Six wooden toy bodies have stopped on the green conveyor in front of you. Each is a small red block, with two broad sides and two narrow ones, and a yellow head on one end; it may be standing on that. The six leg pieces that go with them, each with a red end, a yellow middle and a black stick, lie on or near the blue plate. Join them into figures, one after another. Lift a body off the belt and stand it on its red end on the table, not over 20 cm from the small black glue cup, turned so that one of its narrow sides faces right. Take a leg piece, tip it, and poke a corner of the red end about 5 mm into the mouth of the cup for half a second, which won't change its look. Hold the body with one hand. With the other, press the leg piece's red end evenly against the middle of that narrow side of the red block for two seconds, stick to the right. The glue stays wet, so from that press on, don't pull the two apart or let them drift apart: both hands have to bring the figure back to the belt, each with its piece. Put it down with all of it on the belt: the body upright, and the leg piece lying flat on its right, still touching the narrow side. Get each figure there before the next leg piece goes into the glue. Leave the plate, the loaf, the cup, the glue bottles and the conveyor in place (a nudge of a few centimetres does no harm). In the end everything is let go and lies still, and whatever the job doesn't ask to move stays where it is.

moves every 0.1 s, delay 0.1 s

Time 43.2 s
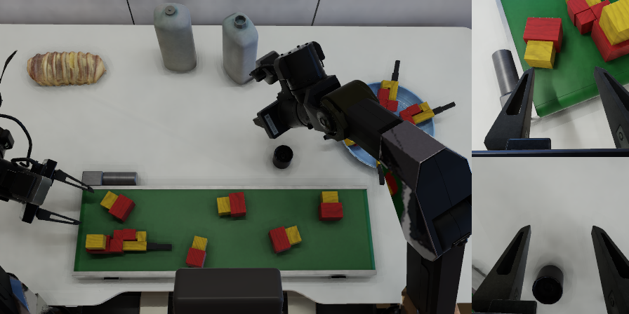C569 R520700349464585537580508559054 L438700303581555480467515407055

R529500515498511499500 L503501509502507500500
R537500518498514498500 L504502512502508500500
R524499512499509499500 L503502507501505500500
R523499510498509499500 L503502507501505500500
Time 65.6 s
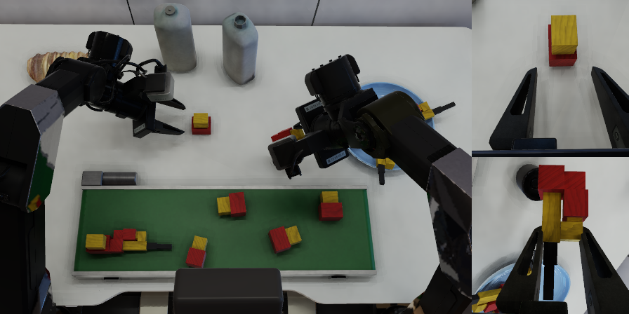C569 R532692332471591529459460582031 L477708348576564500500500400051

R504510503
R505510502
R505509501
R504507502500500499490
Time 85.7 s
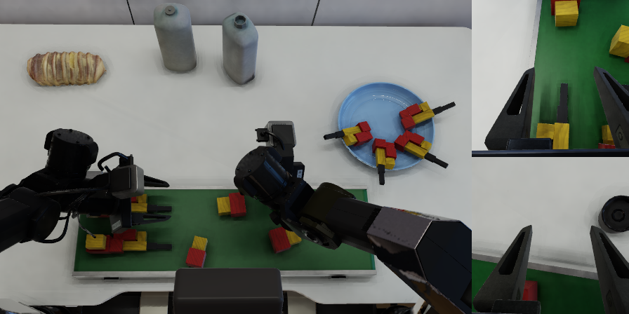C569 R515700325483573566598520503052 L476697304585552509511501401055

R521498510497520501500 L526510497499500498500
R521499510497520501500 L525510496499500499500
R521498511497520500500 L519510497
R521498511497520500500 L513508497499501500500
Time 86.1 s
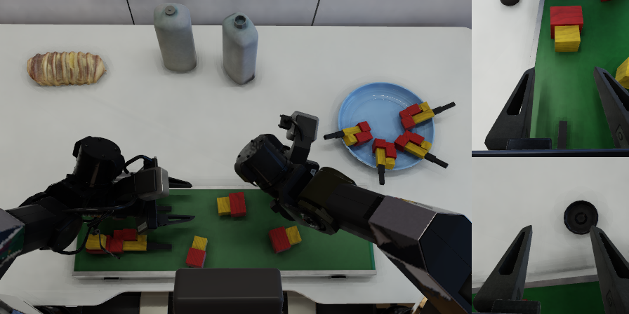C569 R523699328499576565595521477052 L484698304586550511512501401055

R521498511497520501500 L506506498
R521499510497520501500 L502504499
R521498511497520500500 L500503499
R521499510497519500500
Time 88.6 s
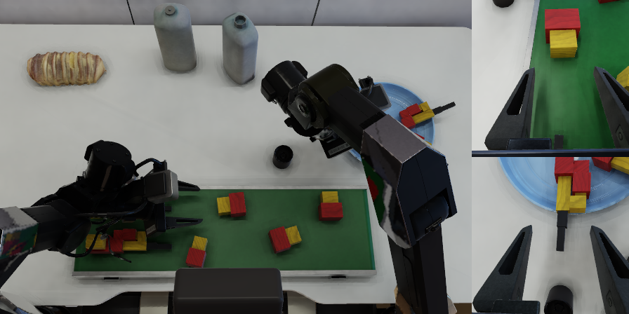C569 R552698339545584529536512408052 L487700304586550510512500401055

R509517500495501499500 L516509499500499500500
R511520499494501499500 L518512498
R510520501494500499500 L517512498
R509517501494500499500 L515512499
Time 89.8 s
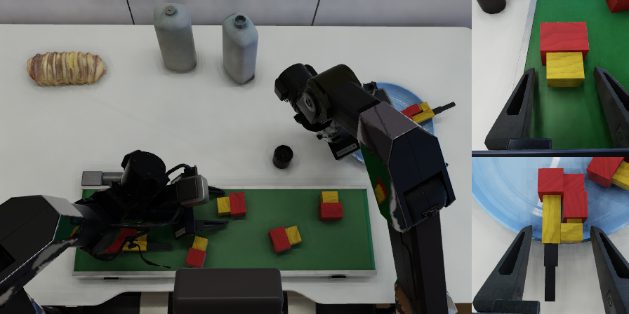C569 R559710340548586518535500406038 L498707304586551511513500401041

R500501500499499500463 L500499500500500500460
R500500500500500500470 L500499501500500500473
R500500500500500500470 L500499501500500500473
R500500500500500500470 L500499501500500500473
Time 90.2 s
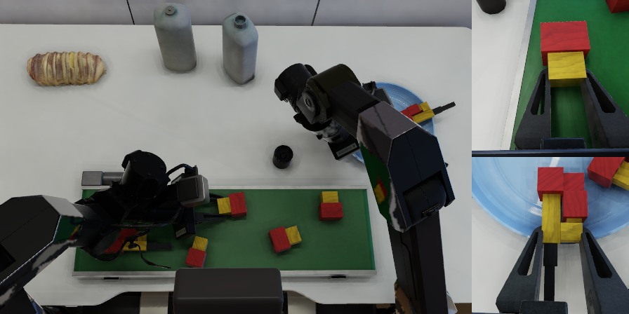C569 R559710340548586518535500406031 L498707304586551511513500401028

R500493500 L500493500
R500487500 L500488500
R498481500500496499490 L500481502502501500490
R497477499499492498490 L500475504504502501490
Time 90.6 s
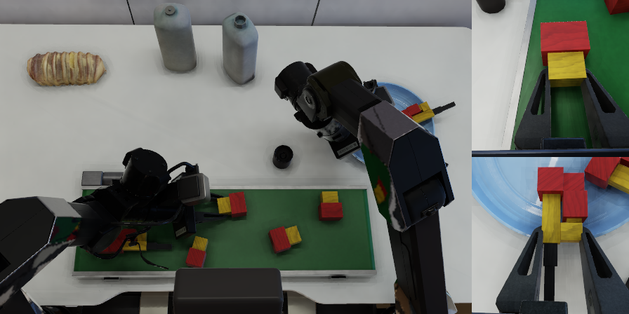C569 R559707340548586517537498407031 L498705304585553510512498401028

R494480498499487497490 L499476508507506504490
R491486498499482496490 L497479512509509507490
R490492496498480495490 L497484515509510509490
R491495495498481494490 L497489516510510510490
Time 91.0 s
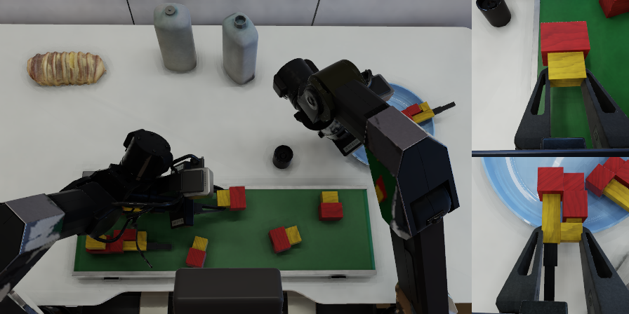C569 R557701339548584525556492418031 L497699307579560506499510401028

R491495495498481494490 L497492517510510510490
R490495495498480495490 L496497517509510511490
R490494495498480495490 L497498518509510511490
R491494494498481495490 L497499518509510512490
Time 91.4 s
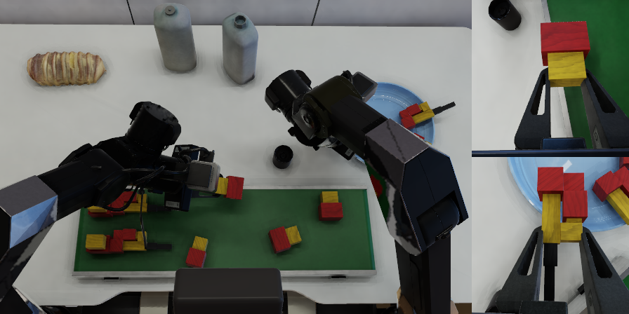C569 R554700338546582535576483437031 L496695312571571503480524405028

R491494495498481495490 L497500517509510512490
R491495495498481495490 L497501517509510512490
R490495495499481495490 L497502517509510512490
R490495495499480495490 L497502517509510511490
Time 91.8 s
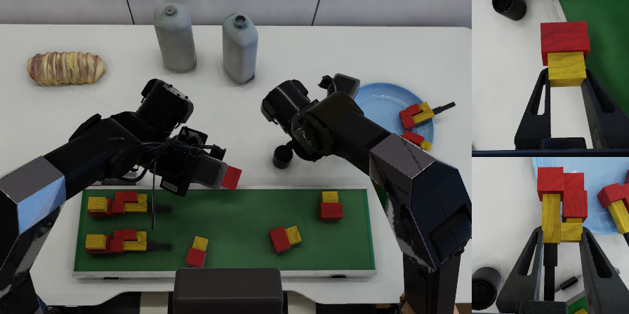C569 R551699336542580543588475460031 L494695318558581505461533414028

R491494495498480495490 L497503516509511512490
R491494494498481495490 L497504516508511512490
R491495494498481495490 L497504516508511512490
R490495494498481495490 L497505516509510512490
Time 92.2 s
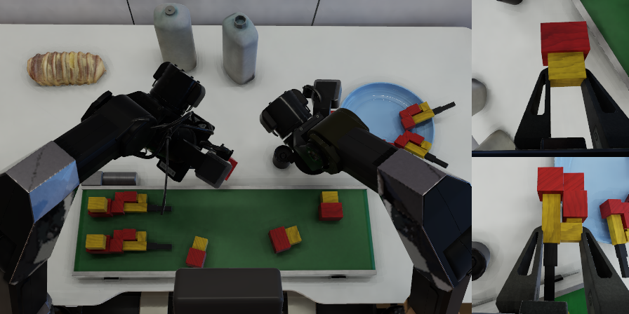C569 R548697335535579551593466488031 L492694324545589508442536427028

R490495495498481496490 L498506515509511512490
R490495495498481496490 L499506514509511511490
R491495495498481496490 L499507514509511511490
R491495495498480495490 L498507514509511512490
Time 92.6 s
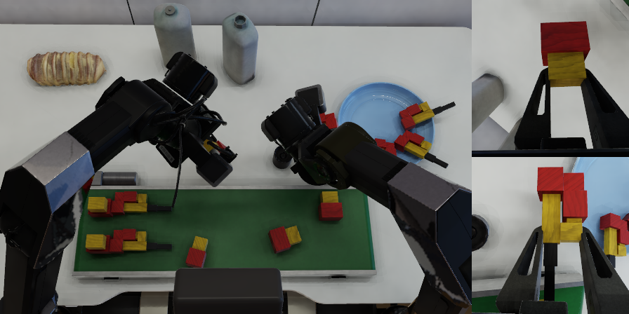C569 R544696333526579556590459515031 L490695331532593516426535443028

R491494495498481495490 L498507514509511512490
R490494494498481496490 L498508514509511512490
R490495495498481496490 L498509513508511512490
R491495494498481496490 L498508513508512512490
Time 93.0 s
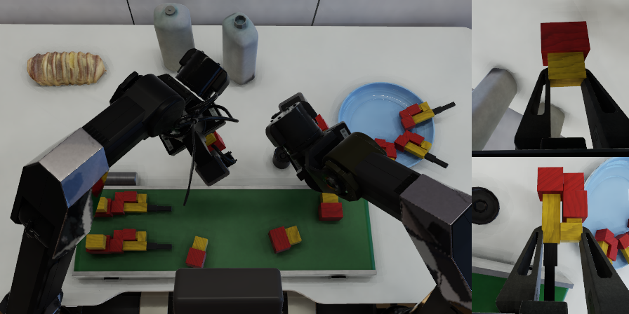C569 R541694331516580558579454541031 L489697337519595525413528461028

R491495495498481495490 L498509514509512512490
R491494495498481495490 L498509514509511512490
R490495495498481496490 L498509514510511512490
R491495495498482496490 L498509513509510511490
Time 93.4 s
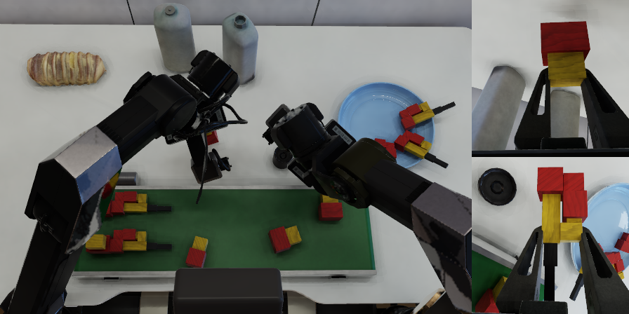C569 R538693330506581558560451563031 L487699343508593537404517480028

R494496497499489498490 L499507507505506506490
R495496497500492498490 L499506505504505505490
R495497497499490498490 L498505506505506506490
R494496497499490498490 L499504506505506506490
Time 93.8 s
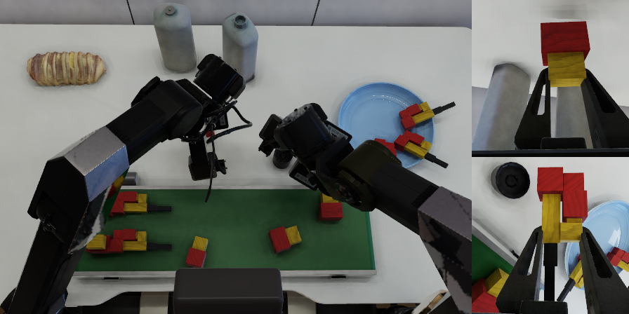C569 R536692328500583556547450573031 L486701346503590543401509489028

R496496498500492498490 L499504506504505505490
R495496498500492498490 L499505505504505505490
R495496498499491498490 L499505505504505505490
R496496498499493499490 L499504503503504504490
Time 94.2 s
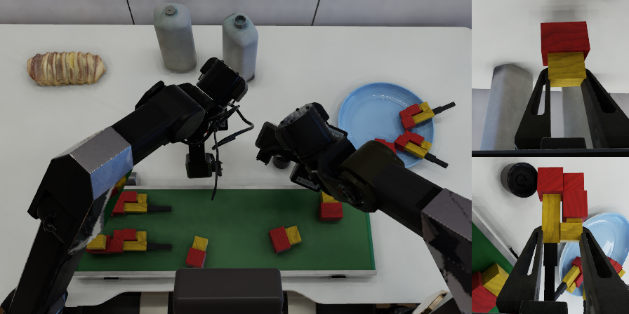C569 R534691327496584555536450579031 L486703349500587548400502497028

R498497499 L500502502502502502490
R499498500
R499498500
R499498500
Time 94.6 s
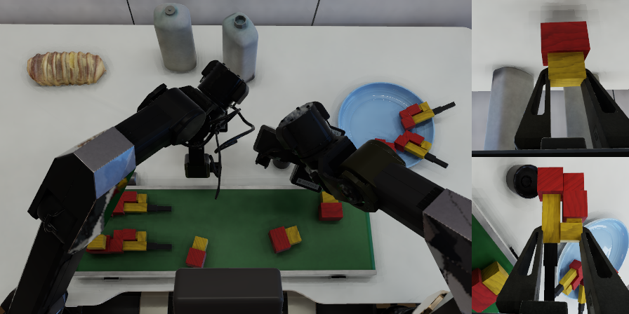C569 R534691327495584554534450580031 L486704349499587550400500499028

hold
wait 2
L500504501501500501490
L500509502502501502490
L500512501
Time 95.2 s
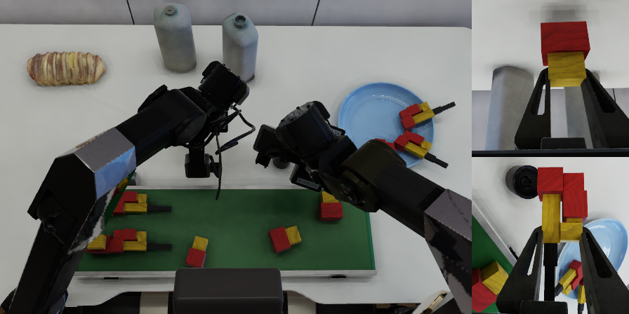C569 R534691327495584554534450580031 L486705350499586551400499499028

L500512500
R501506499 L500509500
R502512498 L500508499
R502511497 L500505499
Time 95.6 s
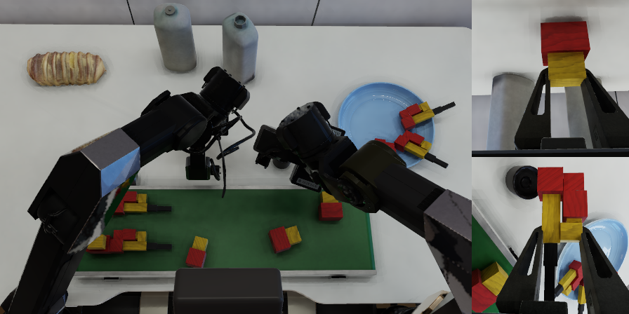C569 R534692327495584555534450580031 L486708350499586552400499500028

R502510498 L500503500500500501520
R501510499 L500503500500500500520
R501511499 L500502500500500500516
R501510499 L499502499
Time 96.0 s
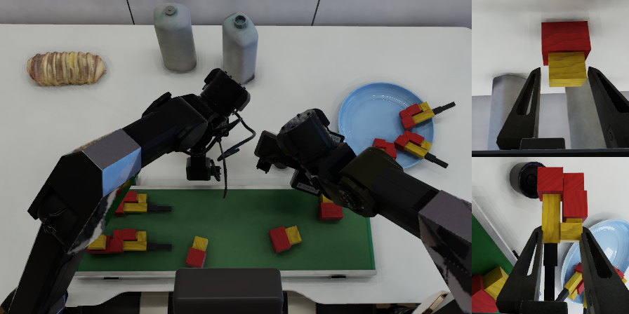C569 R534696326495584554534450580031 L486709350498585552400498500046

R500509500500501500490
R500509500
R500509500
R500508500
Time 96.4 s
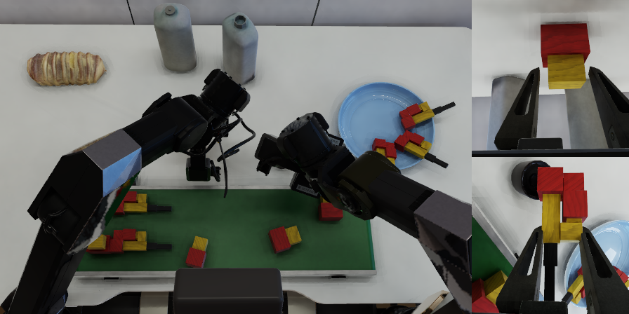C569 R534698326495583555534450580031 L486709350498585552400498500046

R500505499
R500503500
R500502500
hold
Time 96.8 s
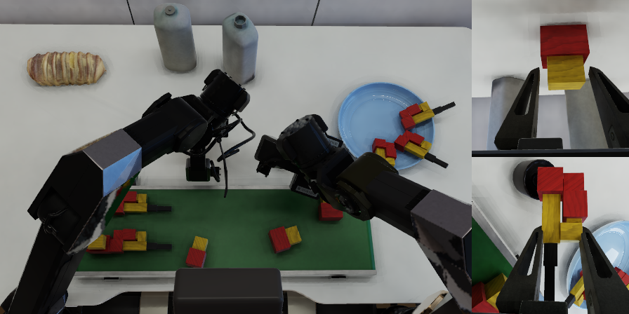C569 R535699326495584555534450580031 L486709350498585552400498500046

hold
R500503500
R500504500
R500503499
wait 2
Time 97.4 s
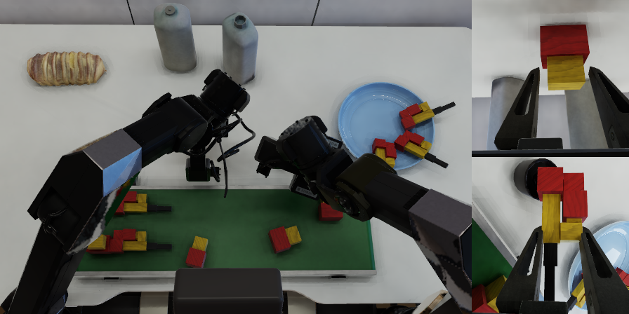C569 R535700326495584555534450580031 L486709350498585552400498500046

hold
L500495497
L500489494
R500498500 L501479488498498498500
R500495500 L502471485498496496500
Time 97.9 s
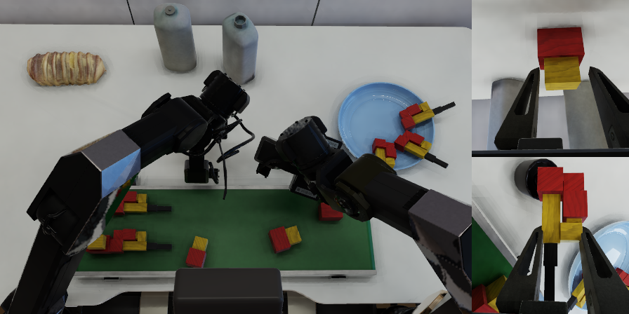C569 R535700326495584555534450580031 L485708348497586550400497499046

R500491500 L501475490495493492500
R499487501 L500484495492490490500
R498483503500499502490 L497493501490488489500
R496481504499498504490 L495500504489487489500
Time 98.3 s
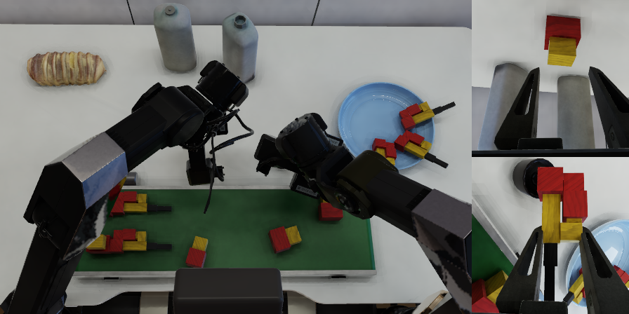C569 R534697326495584554534451580031 L486698343504591541402510486046

R494487507498496506490 L494504505489486490505
R493494510497496507490 L494504504489486490505
R493501511496496507490 L495504504488487490500
R492505513496495508490 L494504504488487490500
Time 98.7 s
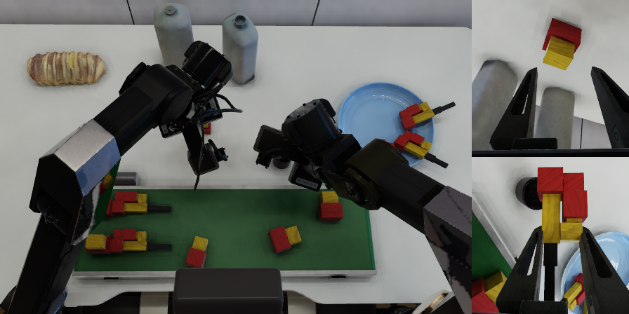C569 R530693328483585549532458585031 L484699344512595527409521465050

R491506514496494508490 L495505505489486489500
R492506514496494508490 L494505504489486490500
R491506514495495509490 L494504504489486490500
R492507514495495509490 L494504504489487489500
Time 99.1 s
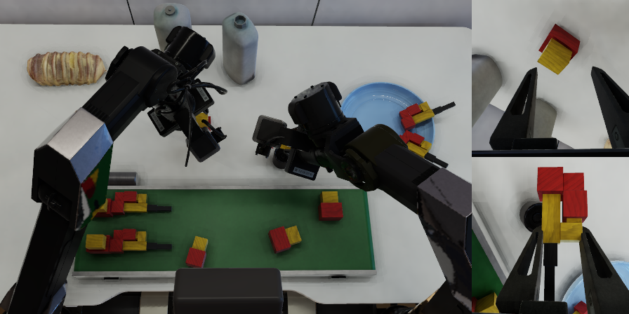C569 R526696332470586542529466590031 L483700345521596517419527448050

R491507515496495508490 L494505504488487489500
R491507515496495508490 L494504504489486490500
R491508514496494509490 L494506503488486490500
R492509514496494509490 L494505503489487489500
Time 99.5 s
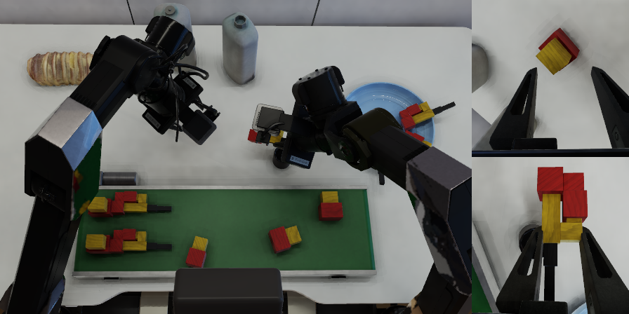C569 R521699336455583532523477594031 L482701345536593506438529427050

R492510514495495508490 L493504504489486489500
R491510515495495508490 L493504503489486489500
R491510515496494508490 L494502503490487489500
R492511514496494508490 L494502502490487489500
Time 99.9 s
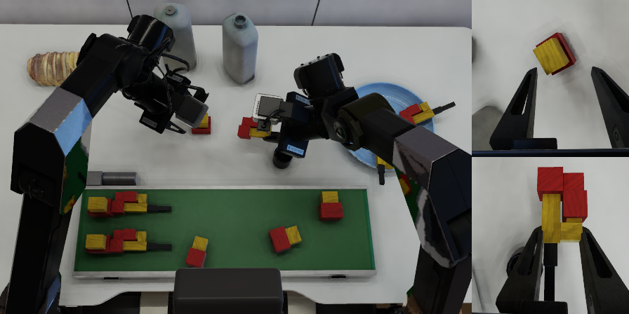C569 R516703341443579521516485598031 L481704346550587499457524413050

R492511514495494509490 L494502503489486489500
R492512514495495509490 L493502502489486489500
R493513514496495508490 L494503503490487490500
R493512512496495507490 L494503502492489491500
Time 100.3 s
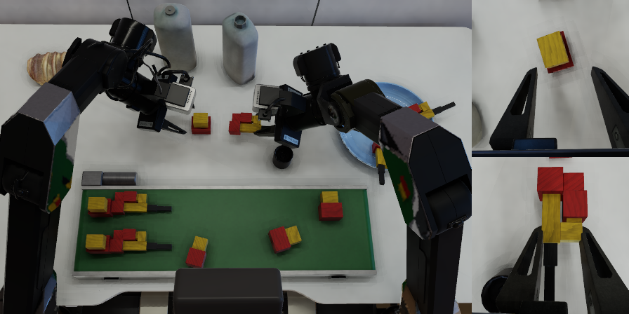C569 R512707345432572511508493599031 L480705347563578497478515404050

R495508510497497505490 L496502502494492493500
R497506508497498504490 L496501501494493494500
R498505506498497503490 L497500501495493494500
R498504507499498503490 L496501501495494495500
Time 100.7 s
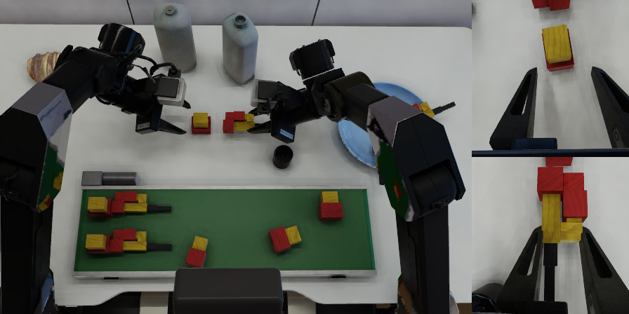C569 R509710348427568505503497600031 L479707348570571498489508401050

R498504506498498504490 L496501501496494495500
R500504504498499503490 L498500502497495497500
R500504505498499502490 L497501501496495496500
R499503505499498502490 L498501501495494494500
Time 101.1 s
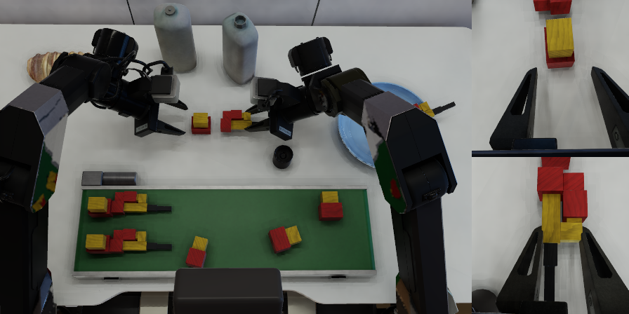C569 R508712349425566501501500600031 L478707348575567499496502400050

R500501504 L497502501497496497500
R502501502 L498500500
R502500502 L499498501
R502499502 L500498501
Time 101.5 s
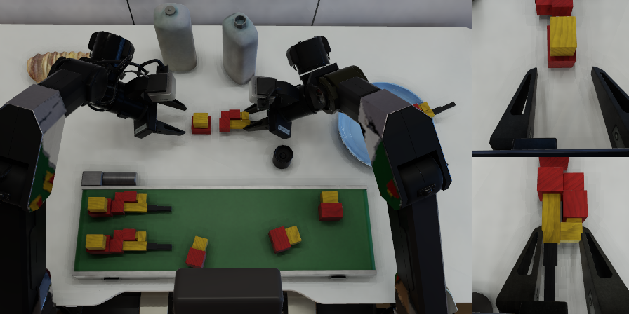C569 R508713349424565500500500600031 L478708348576565499500499400050

R502498501
hold
L499498501
hold
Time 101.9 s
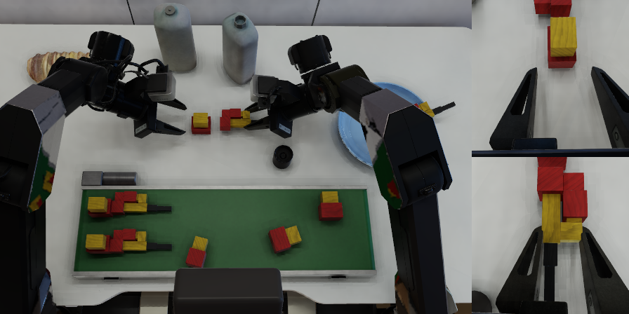C569 R508713350424565500500500600031 L477708348576565500500500400050

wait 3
R497503499500501501490 L505503500
R494506499 L509506500
R492507497 L514510500
R491506497 L517513499
R492505497 L516515498
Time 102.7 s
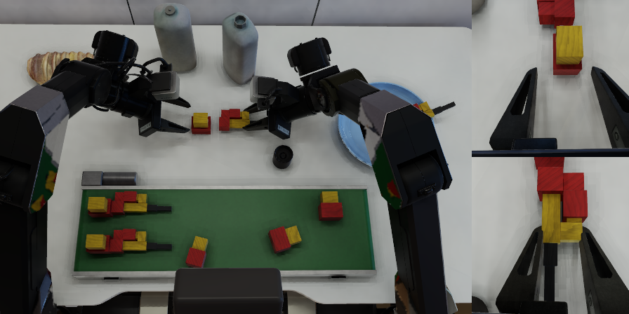C569 R507714350423564501501500600031 L481709349577564502501501400050

R495503498 L514515498
R498501499 L509511498
R498501499 L507509498
R498501499 L507508499
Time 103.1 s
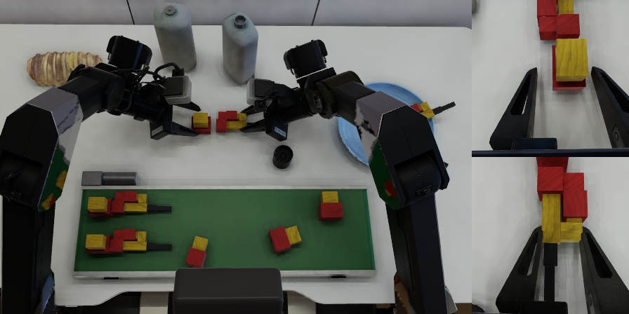C569 R506715350423564501501500600031 L485712349577564501501501400050

R498500499 L506507498
L505507498
L505506499
L504505499
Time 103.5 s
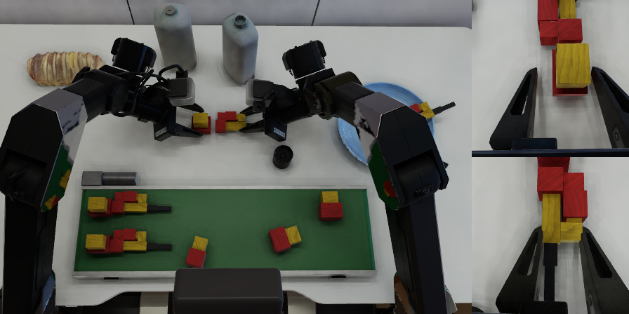C569 R506715349423564501501500600031 L486713349577564501501501400050

L503504498
L502503499499501500460
L501503499499501500460
L501504499499500500463
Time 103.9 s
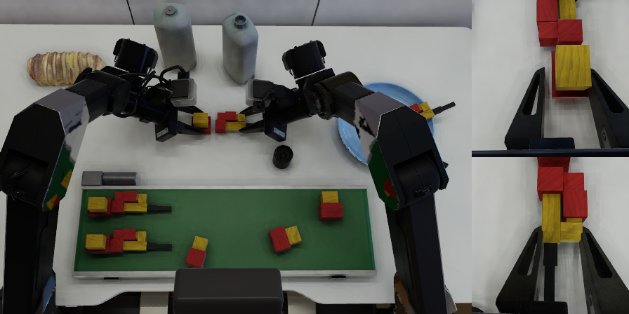C569 R506715349423564501501500600031 L487714349577564500501500400028

L501503499499500500473
L501502499500500500473
L501502499500500500473
R498500500 L501501499
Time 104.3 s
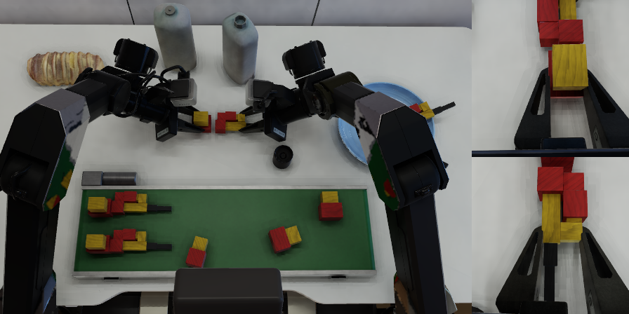C569 R506715349423564501501500600031 L487714349577564501501501400028

R496500500
R494500500
R494500501
R495500501
